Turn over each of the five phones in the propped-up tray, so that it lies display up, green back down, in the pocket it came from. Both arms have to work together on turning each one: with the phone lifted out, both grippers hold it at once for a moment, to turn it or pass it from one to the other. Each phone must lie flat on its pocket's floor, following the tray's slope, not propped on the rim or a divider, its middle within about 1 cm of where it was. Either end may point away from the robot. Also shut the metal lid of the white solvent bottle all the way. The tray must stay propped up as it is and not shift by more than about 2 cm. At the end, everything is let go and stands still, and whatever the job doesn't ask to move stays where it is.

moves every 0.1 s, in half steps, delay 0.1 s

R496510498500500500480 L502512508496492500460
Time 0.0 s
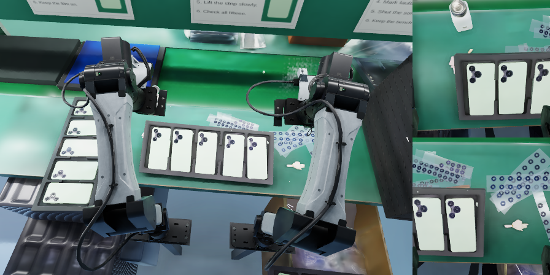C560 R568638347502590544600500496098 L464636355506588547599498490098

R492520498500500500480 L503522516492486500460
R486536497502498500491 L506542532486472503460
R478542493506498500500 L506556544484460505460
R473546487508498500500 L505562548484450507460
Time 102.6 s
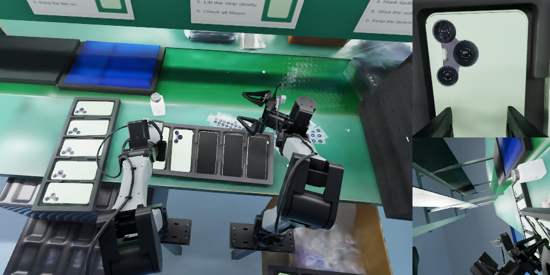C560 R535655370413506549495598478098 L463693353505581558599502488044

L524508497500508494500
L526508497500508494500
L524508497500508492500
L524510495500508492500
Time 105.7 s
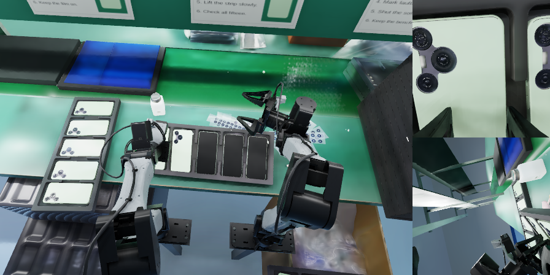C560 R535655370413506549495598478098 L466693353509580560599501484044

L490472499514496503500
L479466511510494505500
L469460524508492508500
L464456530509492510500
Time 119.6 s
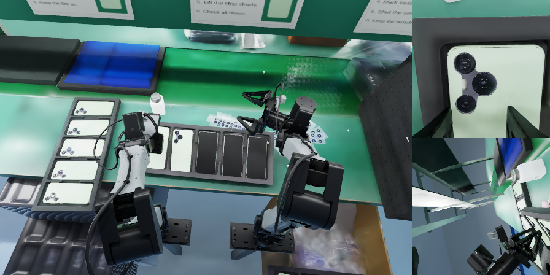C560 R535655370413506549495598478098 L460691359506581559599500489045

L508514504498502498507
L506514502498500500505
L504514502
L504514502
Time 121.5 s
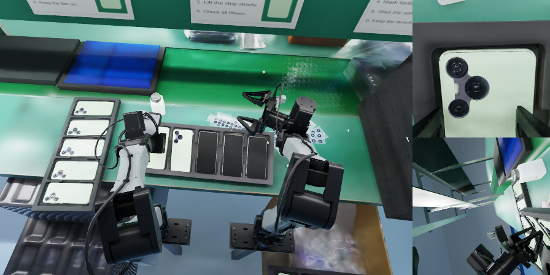C560 R535655370413506549495598478098 L462691360510580559599498487060

L508516496500496500509
L506516492500496500506
L505518490500496500507
L503518488500496500505
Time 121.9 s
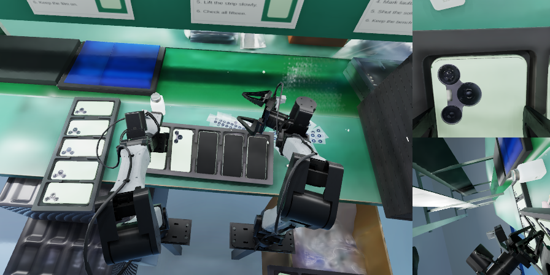C560 R535655370413506549495598478098 L463691361511579560599497486070

L501518488
L499518488
L499518488
L499518488
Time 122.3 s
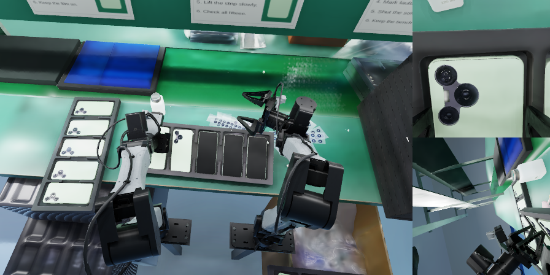C560 R535655370413506549495598478098 L464691361511578561599497486073

L499516488496496500500
L499514490496496500500
L498510492
L498506494
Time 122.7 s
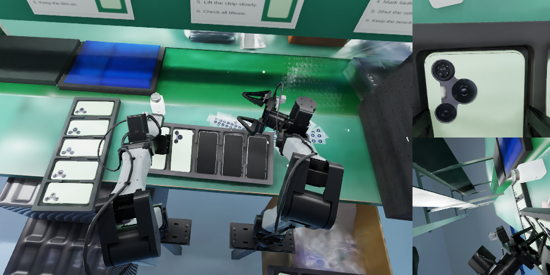C560 R535655370413506549495598478098 L464692360510578561599497487073

L498502498
L500502498
hold
L498502498498498500486
L498502498498498500486
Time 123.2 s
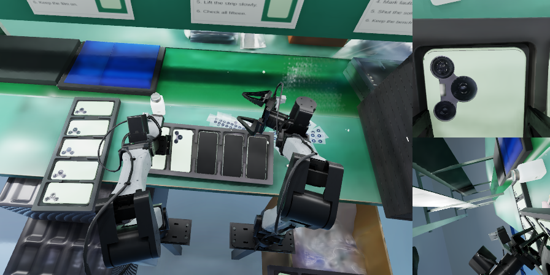C560 R535655370413506549495598478098 L464693359509579561599498488072

L502500500500500500490
L502500500500502498490
L502500500500500498490
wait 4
L502498500
L504496502502502500490
L504494500
L502492500506502500490
L502484498508502502490
L502478500510502501490
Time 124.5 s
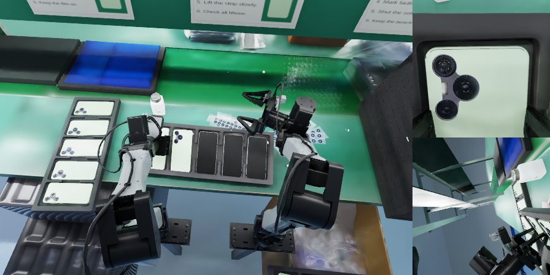C560 R535655370413506549495598478098 L463693359509579561599498489070

L502464502516502503490
L502454502522502505490
L500438502528502506490
L500428500532502506490
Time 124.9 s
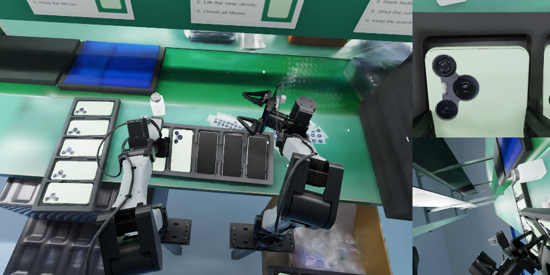C560 R535655370413506549495598478098 L463690357507576565599500490070

L500416500538502508490
L500410498540502508490
L502414502540498496490
L504420506539494484490
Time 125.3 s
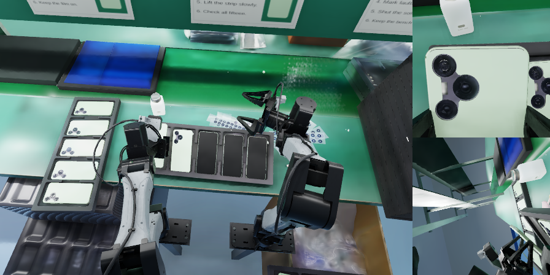C560 R535655370413506549495598478098 L463679356504563578599505491070

L509432510534494468490
L515438511532496460490
L523442511530500452490
L529442510527502450490
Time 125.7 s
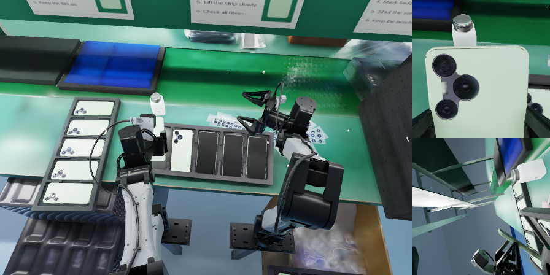C560 R535655370413506549495598478098 L463671356506549587600492497070

L533442510525506447490
L535442510523510447490
L539446510519514445490
L544446508515518445490
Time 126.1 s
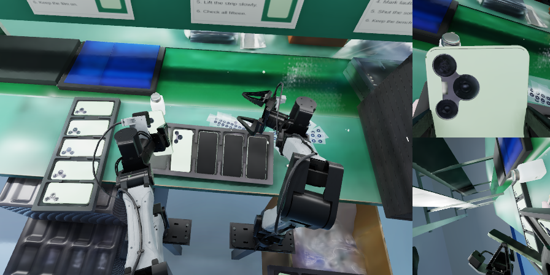C560 R535655370413506549495598478098 L466666358515536592594467497070

L549450509509522445490
L551454509505524446490
L551458509501526446490
L553456509499528448490
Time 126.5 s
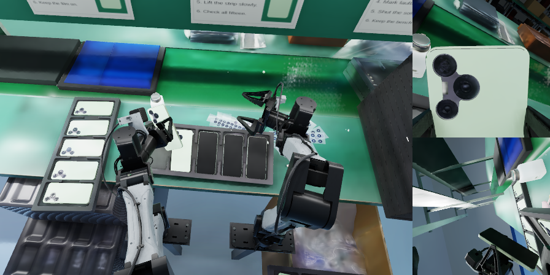C560 R535655370413506549495598478098 L472661360530527592582443490070

L557456509497530450490
L561454509497534452490
L563452511494536454490
L567452510492538456490
